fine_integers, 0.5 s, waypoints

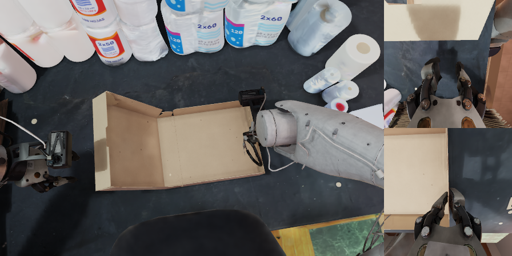R 377 -235 36, 21 0 -98, -1 -100 0, 2. L 325 245 185, 1 -53 -85, -100 0 -2, 34. Camera 188 -18 801, 30 -5 -95, -15 -99 0
37734,-23463,3560,31217,-94,3297,209,32487,24465,18521,19009,-19192,5631,3440

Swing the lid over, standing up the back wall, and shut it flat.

37730,-23445,3563,31204,-70,3297,0,32837,16760,15969,18552,-18676,6057,3504
